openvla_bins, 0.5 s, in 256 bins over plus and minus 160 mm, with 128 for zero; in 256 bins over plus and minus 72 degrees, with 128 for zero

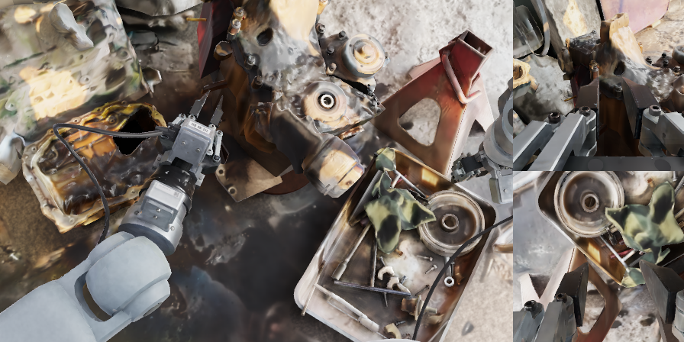R 384 11 1004, -1 30 95, -96 26 -9, 46. L -64 -106 810, 29 -79 54, 90 41 11, 20. Camera 1195, 0 -40 -92

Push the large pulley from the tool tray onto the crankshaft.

141 156 174 125 130 114 116 128 128 128 128 128 128 49
